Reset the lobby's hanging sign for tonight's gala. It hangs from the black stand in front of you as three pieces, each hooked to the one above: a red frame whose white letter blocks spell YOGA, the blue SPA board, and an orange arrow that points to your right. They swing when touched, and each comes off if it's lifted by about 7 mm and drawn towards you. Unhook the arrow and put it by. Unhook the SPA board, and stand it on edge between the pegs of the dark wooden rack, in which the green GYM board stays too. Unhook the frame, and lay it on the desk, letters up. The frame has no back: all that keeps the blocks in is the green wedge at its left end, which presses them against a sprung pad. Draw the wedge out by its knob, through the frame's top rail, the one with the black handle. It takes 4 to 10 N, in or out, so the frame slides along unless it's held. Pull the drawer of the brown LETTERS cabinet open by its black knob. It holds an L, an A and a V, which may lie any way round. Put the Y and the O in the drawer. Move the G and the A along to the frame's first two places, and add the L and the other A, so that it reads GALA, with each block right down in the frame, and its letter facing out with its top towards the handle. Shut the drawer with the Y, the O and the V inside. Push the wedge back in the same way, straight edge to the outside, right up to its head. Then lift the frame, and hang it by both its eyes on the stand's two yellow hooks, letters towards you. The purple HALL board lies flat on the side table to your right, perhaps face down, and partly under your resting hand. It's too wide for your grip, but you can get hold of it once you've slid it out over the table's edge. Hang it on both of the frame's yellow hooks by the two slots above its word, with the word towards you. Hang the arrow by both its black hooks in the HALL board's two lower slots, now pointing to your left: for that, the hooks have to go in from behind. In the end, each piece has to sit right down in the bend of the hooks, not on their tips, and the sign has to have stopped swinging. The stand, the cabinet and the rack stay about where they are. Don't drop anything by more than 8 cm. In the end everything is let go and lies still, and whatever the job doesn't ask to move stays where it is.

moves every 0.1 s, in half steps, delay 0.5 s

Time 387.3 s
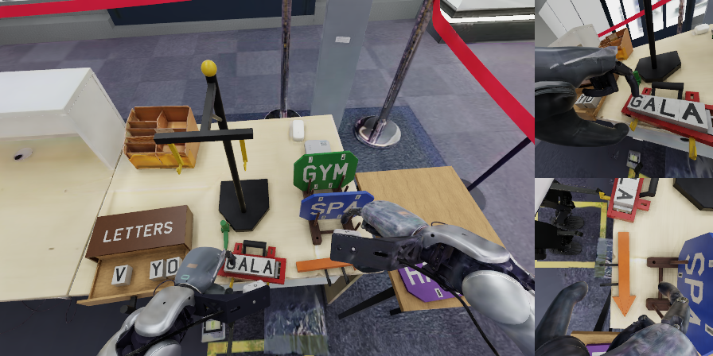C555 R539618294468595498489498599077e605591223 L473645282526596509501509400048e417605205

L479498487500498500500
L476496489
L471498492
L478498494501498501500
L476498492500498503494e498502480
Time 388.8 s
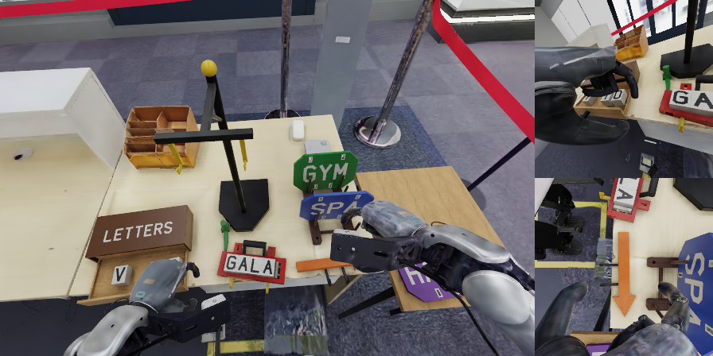C555 R539618294468595498489498599077e605591223 L454643276521597512505511401042e408605192

L471496492
L471496492501498504500
L471498492501498504500
L471498492501496504500
L478498494
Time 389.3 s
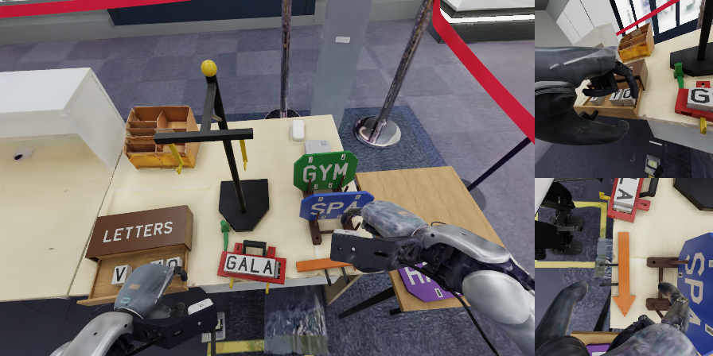C555 R539618294468595498489498599077e605591223 L448642274518598512507511401042e406605188

L478498494503498503493
L473496495503496503493
L472498493503496506500
L473498492503496506500
L471498492
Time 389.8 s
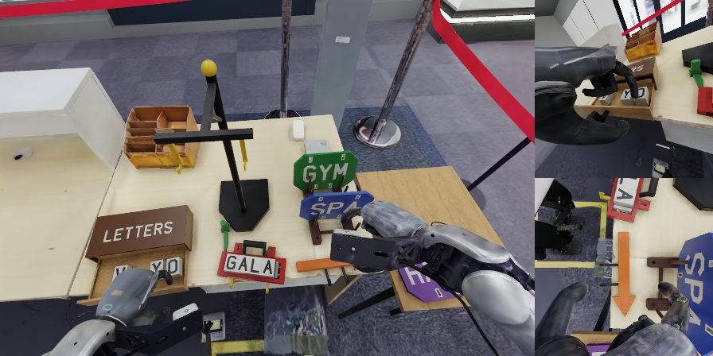C555 R539618294468595498489498599077e605591223 L440642271514598514509513401042e402604184

L471498492501496504500
L472498493503496506500e499498482
L478498494e503498483
L485500492501498501500
L483498494503498503500
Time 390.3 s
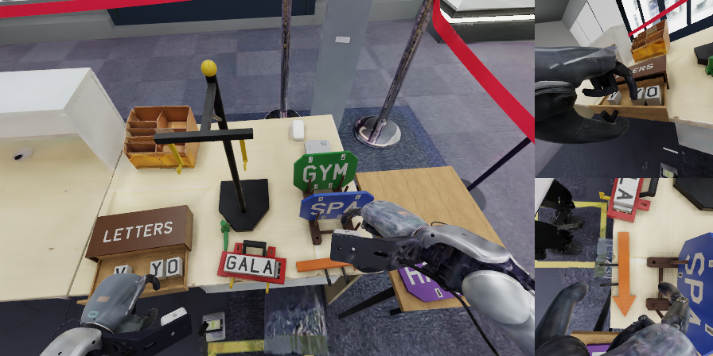C555 R539618294468595498489498599077e605591223 L434641270510598516511515402035e399603181

L482498495501498504500
L483498497501496504500
L485498498
L486498497503498503500
L487498498
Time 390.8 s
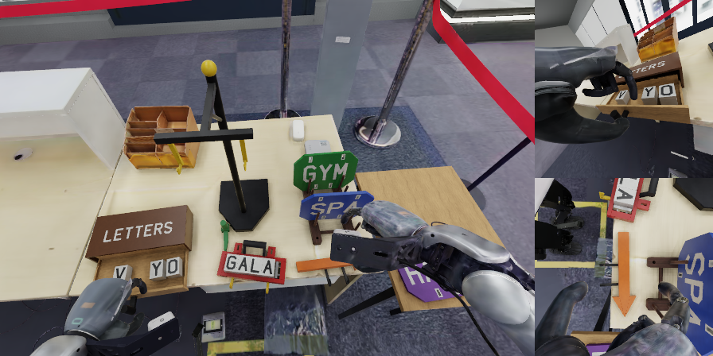C555 R539618294468595498489498599077e605591223 L428641268506598518513517402035e398601177

L487498498
L489498500501498501500
L490498498e506500492
L492498500501498501500
L496498498
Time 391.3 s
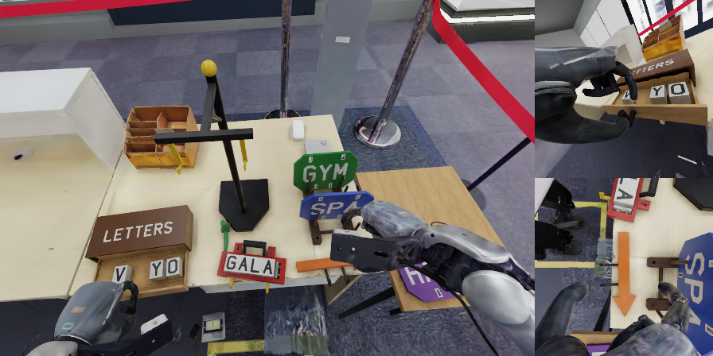C555 R539618294468595498489498599077e605591223 L424641267502598519514518403035e396601175

L493498498501498501500
L492498500
L492498500
L490498498504498502500
L490498498
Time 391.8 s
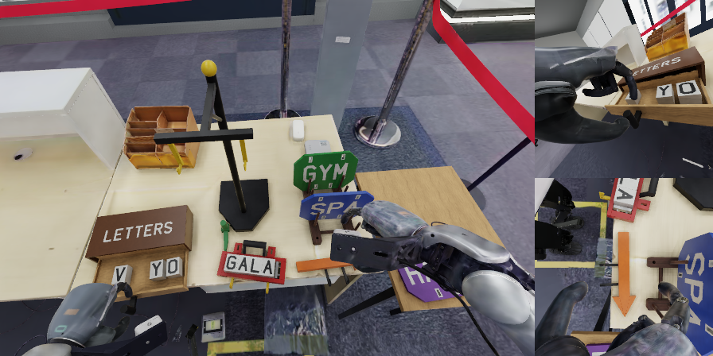C555 R539618294468595498489498599077e605591223 L421641266500598519515519403035e396600174

L490500498
L494498500
hold
hold
hold
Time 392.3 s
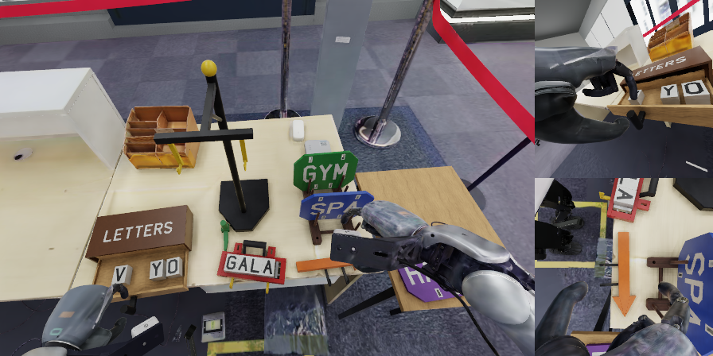C555 R539618294468595498489498599077e605591223 L419641265498598521516521403035e395600173

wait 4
L499504501
L499508501
L500512500
L500512500
L501510501
L501510501
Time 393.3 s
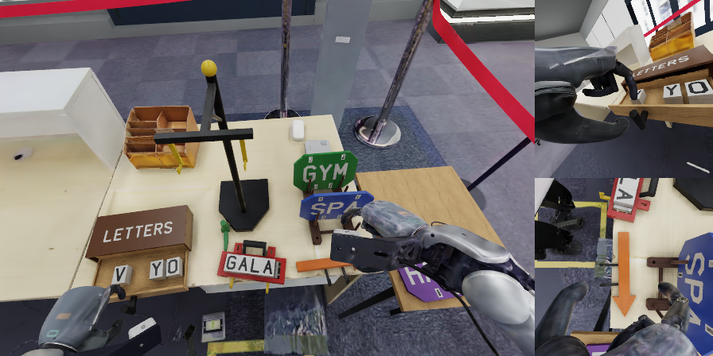C555 R539618294468595498489498599077e605591223 L418641265498598521516521404035e395599172

L501506501
L501506501
L501508501
L501510501
L501510501
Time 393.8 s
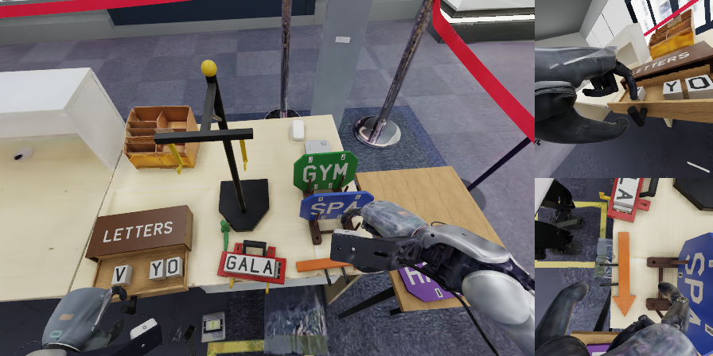C555 R539618294468595498489498599077e605591223 L417643265498598521516521404035e395599172

L501508501
L501508501
L501508501
L503506500500500500489
L503502500500500500489
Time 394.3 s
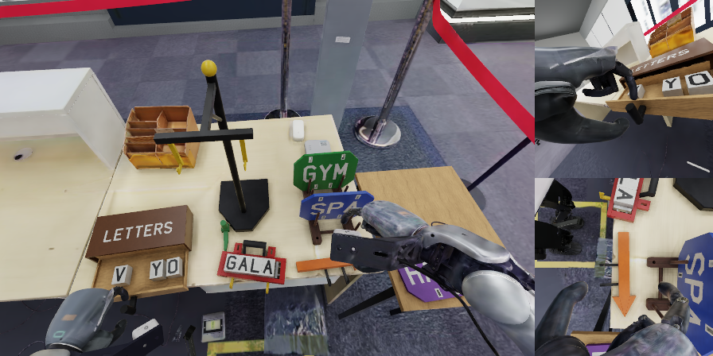C555 R539618294468595498489498599077e605591223 L417645265498598521516521404035e395599172

hold
hold
hold
hold
hold
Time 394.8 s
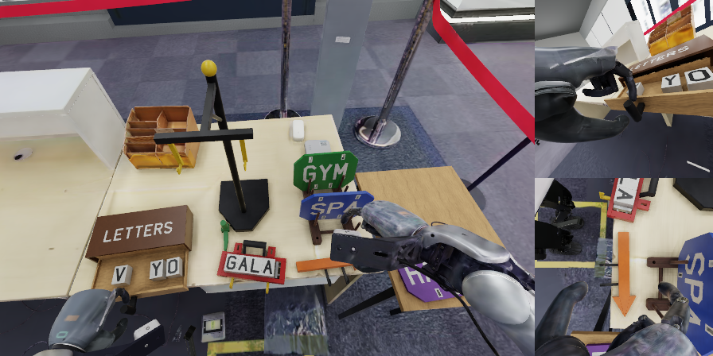C555 R539618294468595498489498599077e605591223 L417647265498598521516521404026e396600173

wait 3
L498500513
L496500525
L496498531
L496498531
L496496531
L498496524
L498496524
L496498528
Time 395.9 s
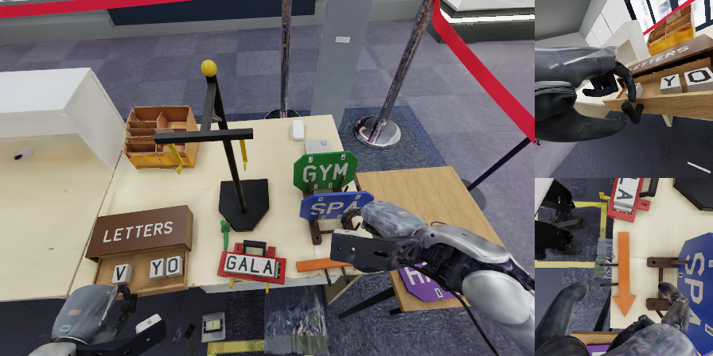C555 R539618294468595498489498599077e605591223 L417647268498598521516521403023e396600175

L496498531
L496498531
L496498528
L496496523
L498496521
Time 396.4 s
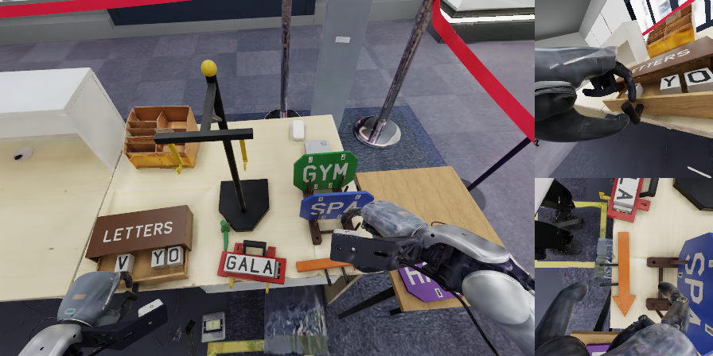C555 R539618294468595498489498599077e605591223 L416647274498598521516521403023e396602181

L498498521
L498498518
L499498517
L498498515
L499498514
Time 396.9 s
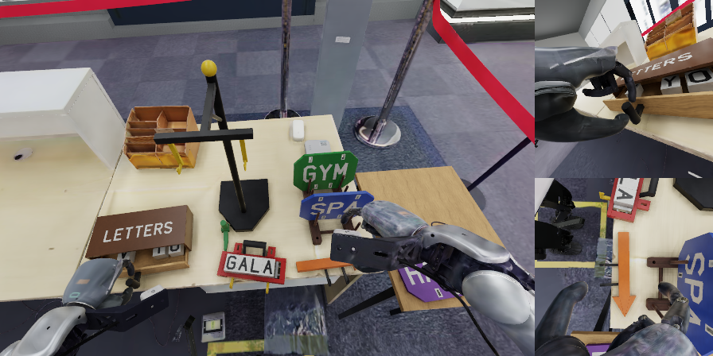C555 R539618294468595498489498599077e605591223 L415647280498598521516521404023e397602187

L500498511
L500498511
L500498511
L500498511
L500498511
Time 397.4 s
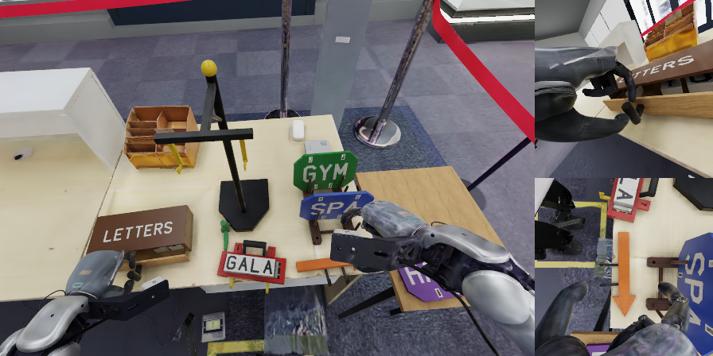C555 R539618294468595498489498599077e605591223 L414647284498598521516521404023e397602191

L500498511
L500498508
L500498508
L500500508
L500500511
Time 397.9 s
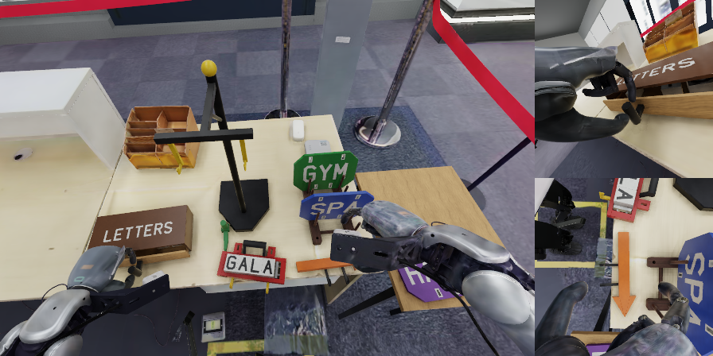C555 R539618294468595498489498599077e605591223 L414647287498598521516521404023e397602193

L500498511
L500498508
L501498504
L500498503
hold
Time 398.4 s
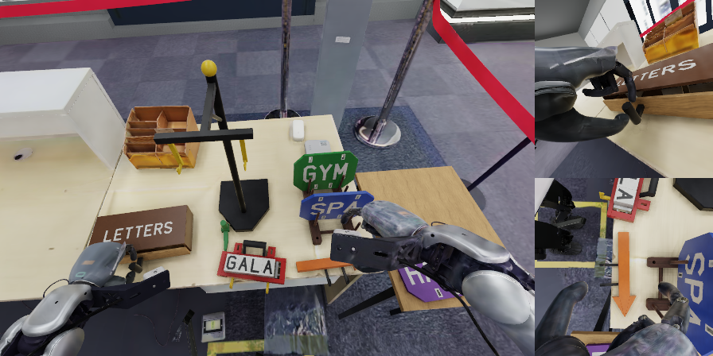C555 R539618294468595498489498599077e605591223 L413647289498598521516521404023e398602195

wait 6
R490508498501502499500
R482516498501504499500 L500498500
R473520495500504500500
R476520495500504500500
R476520495500504500500 L500498497
R476522495499506499500
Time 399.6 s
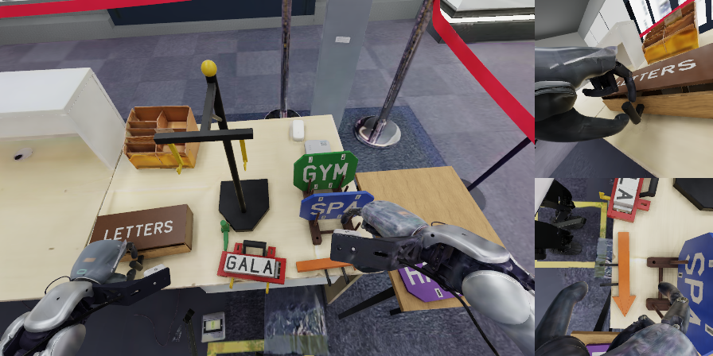C555 R539618294468595499489498599077e604591223 L413647290498598521516521403023e398602196

R476520495499506499500e466522490 L499502496
R476518495e466524487 L499504496
R476520495499506501500 L500498497
R476520495499506501500 L502492496
R475522493499504499500 L502488496
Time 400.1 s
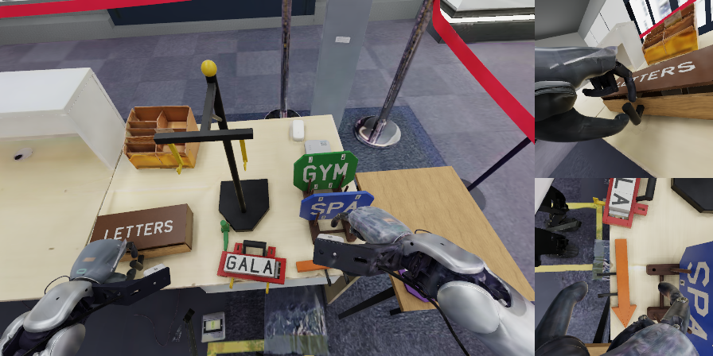C555 R533622293469595501494497600077e600595222 L414647290499598521516521404023e398602196

R475520496499504499500 L502490496
R475520496500506500500e462520486 L500490497
R476520495e460520480 L500490497
R472522491499504501500 L500490497
R476518495499506501500 L502490496
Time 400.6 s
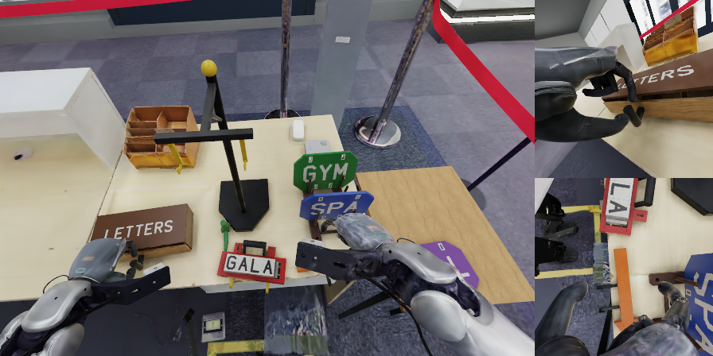C555 R528627292470595503498497600077e592599220 L414645290499598522516522404023e398602196

R476518495499506499500 L508494500497500497506
R476520495 L517500503495498494506
R475520493500504500500e457514480 L522502506496498493500
R476520495500506500500e450516476 L527502508497498494500
R471522492497506503500 L524502508497498494500
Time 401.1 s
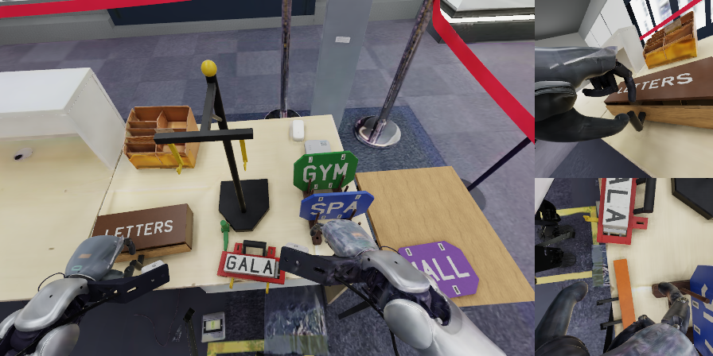C555 R522632292471596504503496600077e584603218 L415641291499598522516522404023e398602196

R473520495499504501500 L525502507497498494500
R476520495499504499500 L525504507497498494500
R476518495499506499500e458508482 L525504507497498494500
R476518495e453508479 L525502507496498493500
R472520491499504501500 L528504507496498493500
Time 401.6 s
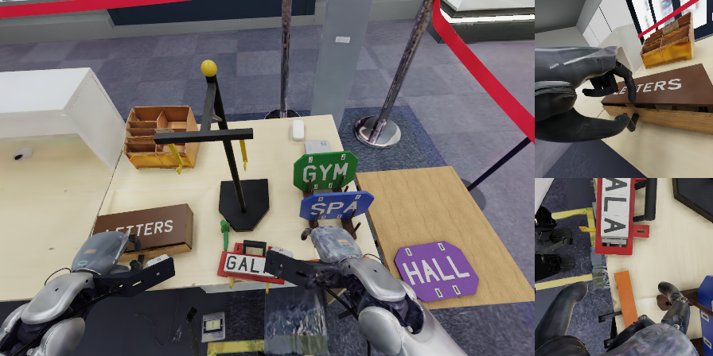C555 R516637291473596506508496600077e576605215 L419640292503598520519519404025e400603198

R475520493500506500500 L527504508497498494500
R476520495500506500500 L529504508497498494500
R476520495499506499500 L529502508496498493500
R476520495e459500489 L529502508496498493500
R473518495500504500500e459498489 L527504508497498494500
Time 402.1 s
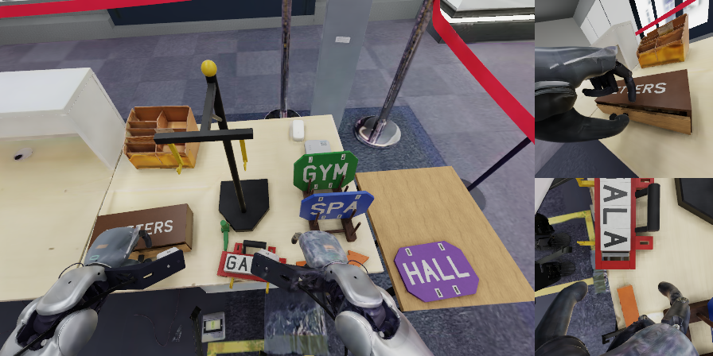C555 R511641291474596507512496599077e567607212 L425640295508598519522517404025e405604201

R473518492499506501500 L527504508497498494500
R485510495 L528504507496498493507
R493502498 L529502508496498493507
R500500500 L529504508497498494500
L531504510497498494500
